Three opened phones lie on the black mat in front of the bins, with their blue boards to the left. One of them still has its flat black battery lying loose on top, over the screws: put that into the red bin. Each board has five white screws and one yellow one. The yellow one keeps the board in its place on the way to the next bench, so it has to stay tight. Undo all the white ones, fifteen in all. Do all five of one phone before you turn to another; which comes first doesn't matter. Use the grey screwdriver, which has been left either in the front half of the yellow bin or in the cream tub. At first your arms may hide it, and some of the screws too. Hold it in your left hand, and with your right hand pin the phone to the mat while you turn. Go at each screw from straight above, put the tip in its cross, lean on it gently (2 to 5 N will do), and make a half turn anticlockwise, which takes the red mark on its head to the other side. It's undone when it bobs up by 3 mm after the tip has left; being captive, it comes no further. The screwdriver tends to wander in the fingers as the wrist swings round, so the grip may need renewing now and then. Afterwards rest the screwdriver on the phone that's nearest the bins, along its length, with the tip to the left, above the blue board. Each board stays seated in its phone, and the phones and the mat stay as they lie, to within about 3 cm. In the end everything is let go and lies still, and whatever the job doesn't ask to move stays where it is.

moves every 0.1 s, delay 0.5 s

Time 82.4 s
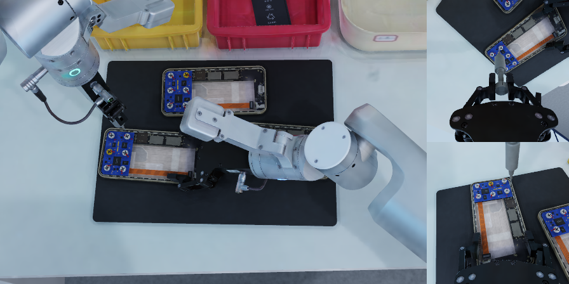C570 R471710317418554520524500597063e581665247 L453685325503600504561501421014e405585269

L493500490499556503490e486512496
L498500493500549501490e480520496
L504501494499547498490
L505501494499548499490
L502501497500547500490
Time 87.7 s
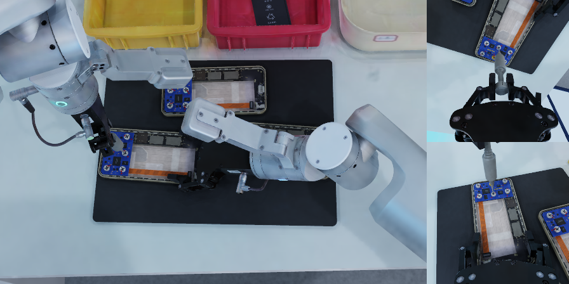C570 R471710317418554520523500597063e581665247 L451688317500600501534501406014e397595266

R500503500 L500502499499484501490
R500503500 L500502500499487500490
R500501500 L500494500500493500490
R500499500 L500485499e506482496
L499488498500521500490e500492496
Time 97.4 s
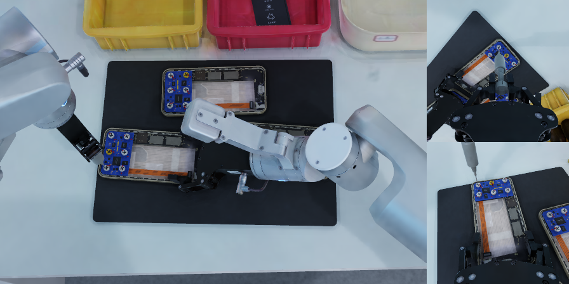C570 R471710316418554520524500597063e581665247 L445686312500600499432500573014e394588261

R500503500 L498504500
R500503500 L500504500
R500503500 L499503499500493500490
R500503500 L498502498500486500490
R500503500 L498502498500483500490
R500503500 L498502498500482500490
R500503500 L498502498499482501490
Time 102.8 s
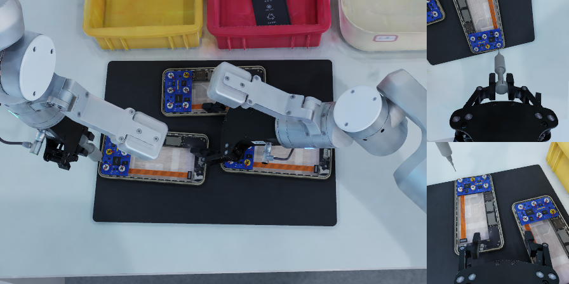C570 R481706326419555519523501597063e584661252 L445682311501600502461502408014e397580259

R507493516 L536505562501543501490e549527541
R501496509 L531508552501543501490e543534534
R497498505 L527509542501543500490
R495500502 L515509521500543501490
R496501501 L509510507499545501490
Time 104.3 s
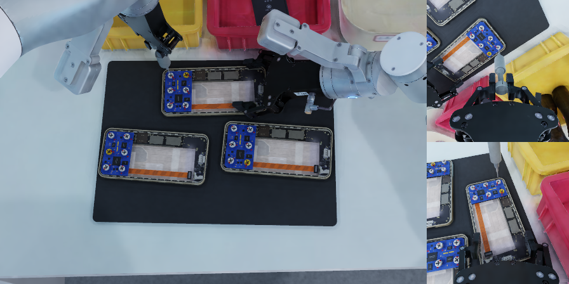C570 R495708343419555520524500597063e582655259 L468686348500600505422497563014e428592282

hold
hold
R500504500 L499502499
R500508500 L499504498
R501511499 L500504499
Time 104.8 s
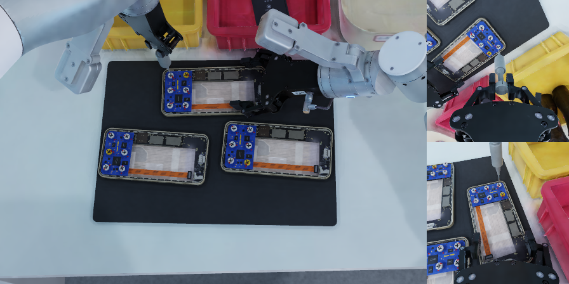C570 R494708343419554520524500597063e582655259 L468686348500600505422497563014e429592282

R500510498 L501503499
R500508499 Le505494499
R500507499 Le505493499
R501504499
R501501498
R501501498
R501502499
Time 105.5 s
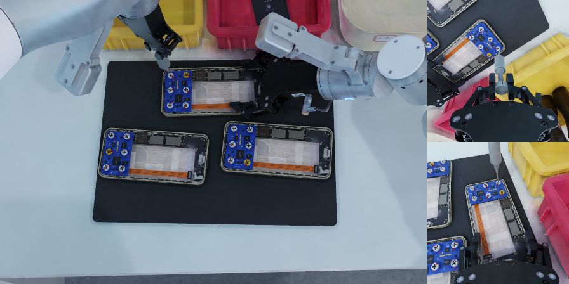C570 R494710344418554520524499597063e581656259 L468687347501600505422498563014e428592282

R502502499
R502502499
R501502500
hold
hold
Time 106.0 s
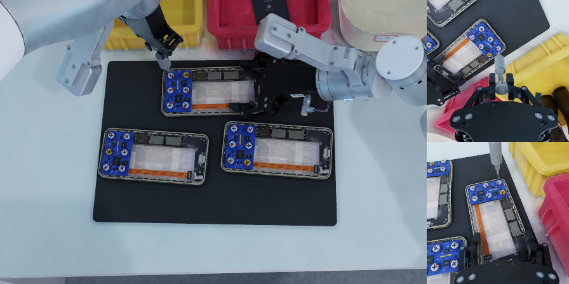C570 R494710343418554520524499597063e580656259 L468687347500600505422497563014e430591281

L500501500
R500502500 L500503500
R500503500 L500504500
R500504500 L500505500
R500504499 L499505500
R501504499 L499506500
R501503499 L498504499500493499490
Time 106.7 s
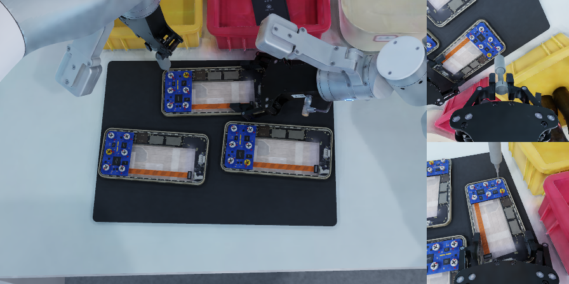C570 R494710343418554520524500597063e580656259 L468687347501600505422497563014e430591281

R501503499 L498503498500486499490
R501504499 L498503498500483499490
R501503499 L499503498499482500490
R501503499 L499502498499481500490
R501503499 L499502498499481500490
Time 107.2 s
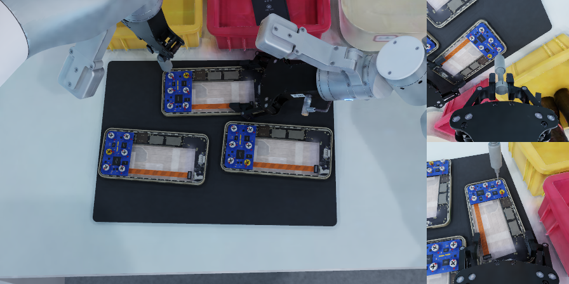C570 R494710344418554520524499597063e580656259 L468688347501600505421498561015e430591282

R501503499 L498503498499481499490e495504500
R501503499 L498503498499480499490e490508500
R501503499 L499503498499477499490
R501503499 L500503498500477499490
R501503499 L500503498500475499490e490508500
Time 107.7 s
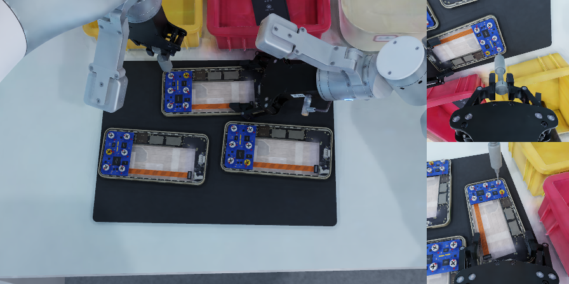C570 R494710344418554520524499597063e580656259 L468688347501600505404500527015e430590281

R501503499 L499502498499472499490e486514500
R501503499 L500503497499469498490
R501503499 L500503497499467498490
R501503499 L499503498499463498490
R501503499 L499503498499460498490
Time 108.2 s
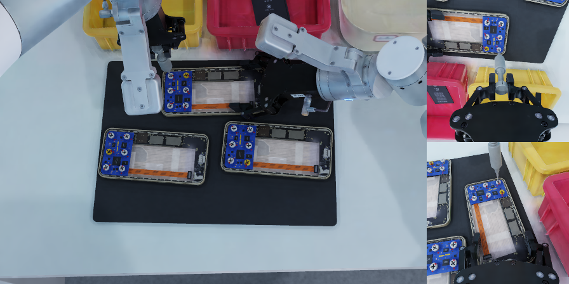C570 R494710344418554520524499597063e580656259 L468688347501600506401502489015e429590281

R501503499 L499503498499459497490
R501503499 L499503498499459497490e495508501
R501503499 L499503498499459498490
R501503499 L499503498499459498490
R501503499 L499503499499463498490
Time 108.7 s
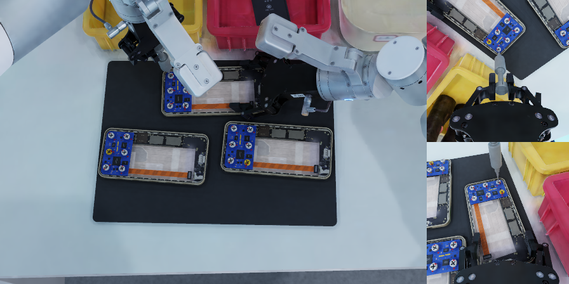C570 R494710344418554520524499597063e580656259 L468688347501600506428505431015e426593281

R501503499 L498503499499467498490
R501503499 L498503498499470498490
R501503499 L499503498499472498490
R501503499 L499503499499474498490
R501503499 L499503499499476498490
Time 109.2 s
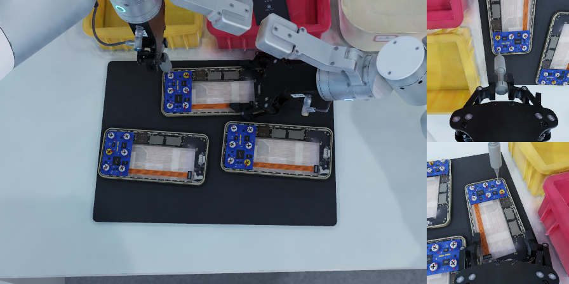C570 R494710344418554520524499597063e580656259 L468688347501600506498506400015e424596281

R501503499 L499503498499478498490
R501503499 L499503498499479498490
R501503499 L499503499499480499490
R501503499 L500503499499480500490e516481501
R501503499 L500503500499483500490e513488501
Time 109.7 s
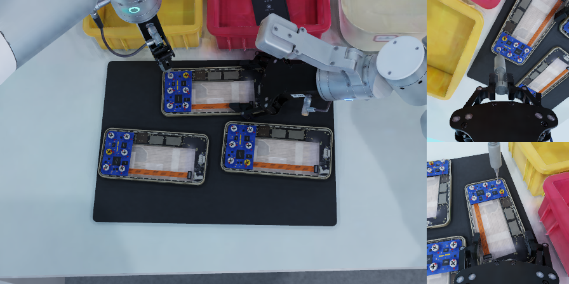C570 R494710344418554520524499597063e580656259 L468688347501600506553505415014e424599282

R501503499 L500503500499485500490
R501501499 L500494500500492500490
R501499499 L500485499
L500488499500522501490e506485498
L500495500500543502490e512483498
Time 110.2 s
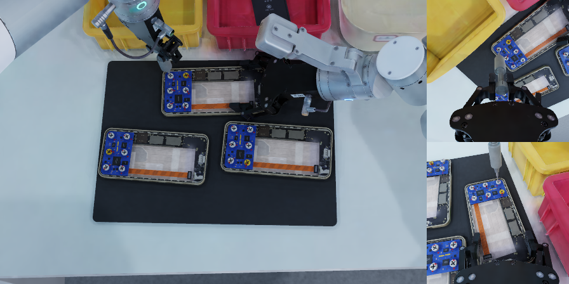C570 R494710344418554520524499597063e580656259 L468688348502600506580502440015e426595282

L500500495498556504490
L496500490497564506490e507487497
L491500485496567508490
L491501483496565507490
L492500487498558506490e486504498
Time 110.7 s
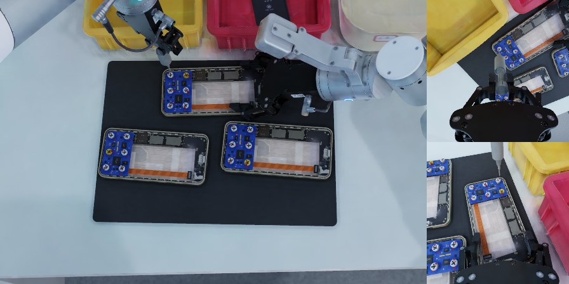C570 R494710343419554520524500597063e580656259 L469685348502600507577503436015e428591281

L495500492499549504490e479512499
L504501492498547500490
L503501492499548501490
L500500494499547501490
L498500496499547501490e491510500
